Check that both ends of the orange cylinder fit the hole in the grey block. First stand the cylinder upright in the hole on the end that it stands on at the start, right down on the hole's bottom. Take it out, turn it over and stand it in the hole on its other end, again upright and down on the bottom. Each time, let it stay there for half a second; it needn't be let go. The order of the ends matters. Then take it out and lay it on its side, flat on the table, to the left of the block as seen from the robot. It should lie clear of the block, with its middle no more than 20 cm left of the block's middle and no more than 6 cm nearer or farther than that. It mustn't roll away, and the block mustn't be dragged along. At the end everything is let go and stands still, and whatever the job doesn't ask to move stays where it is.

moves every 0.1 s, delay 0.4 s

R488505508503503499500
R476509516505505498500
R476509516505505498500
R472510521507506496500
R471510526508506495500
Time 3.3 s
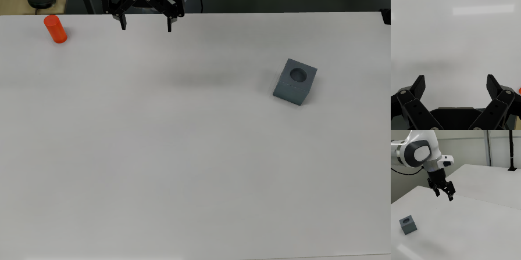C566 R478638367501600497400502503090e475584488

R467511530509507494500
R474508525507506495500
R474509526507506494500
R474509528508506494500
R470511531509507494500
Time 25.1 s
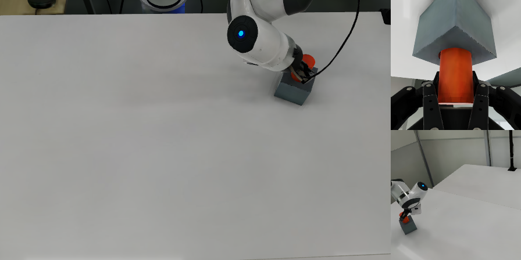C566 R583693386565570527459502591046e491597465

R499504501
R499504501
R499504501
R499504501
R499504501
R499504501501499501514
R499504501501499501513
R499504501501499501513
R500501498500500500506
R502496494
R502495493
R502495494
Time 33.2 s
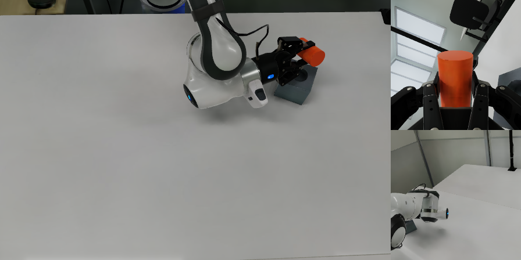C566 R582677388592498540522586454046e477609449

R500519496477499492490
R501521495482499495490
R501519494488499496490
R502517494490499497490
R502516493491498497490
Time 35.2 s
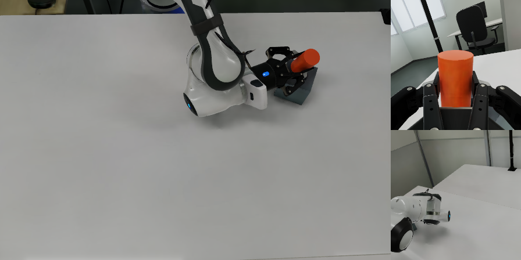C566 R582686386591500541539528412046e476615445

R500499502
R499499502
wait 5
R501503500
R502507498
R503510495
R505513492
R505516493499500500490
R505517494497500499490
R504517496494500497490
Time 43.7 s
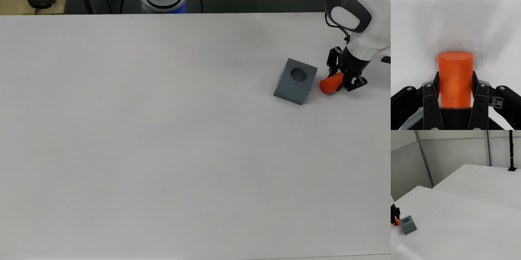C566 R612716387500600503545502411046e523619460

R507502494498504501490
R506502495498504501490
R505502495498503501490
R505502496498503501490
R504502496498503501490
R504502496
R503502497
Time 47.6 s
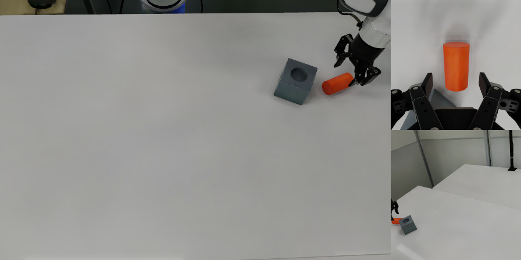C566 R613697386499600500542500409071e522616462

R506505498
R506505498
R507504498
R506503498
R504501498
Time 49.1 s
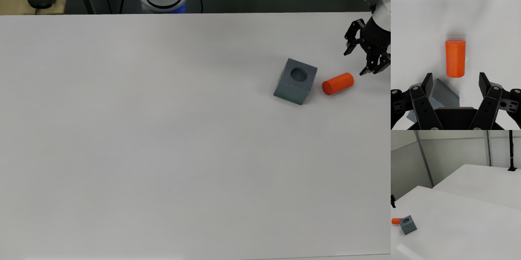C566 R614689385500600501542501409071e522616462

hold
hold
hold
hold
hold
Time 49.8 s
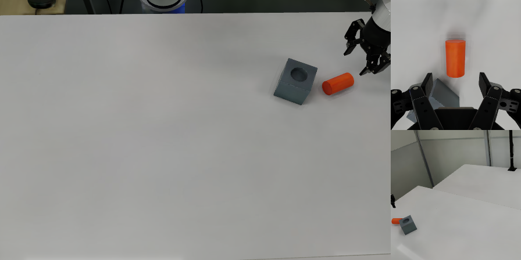C566 R614689385500600501542501409071e522616462

done
